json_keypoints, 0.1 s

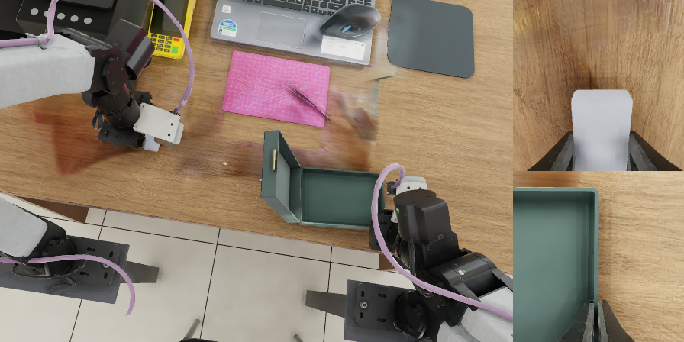R 167 -262 27, 52 3 -85, 8 -100 2, 3. L 240 226 37, -5 -9 -99, -100 3 4, 33. Camera 3 11 705, 30 -2 -95, 15 -99 7
{"right": {"points": [104.1, -265.4, 129.5, 166.0, -250.8, 27.0, 167.9, -273.6, 27.5]}, "left": {"points": [245.7, 237.0, 156.5, 213.5, 227.0, 38.2, 266.8, 225.6, 35.9]}}

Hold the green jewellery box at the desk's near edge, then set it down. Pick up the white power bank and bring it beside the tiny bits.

{"right": {"points": [85.5, -235.3, 144.2, 154.8, -223.4, 46.5, 154.9, -243.4, 46.1]}, "left": {"points": [249.8, 214.1, 168.5, 227.1, 201.0, 49.4, 270.1, 204.1, 48.7]}}
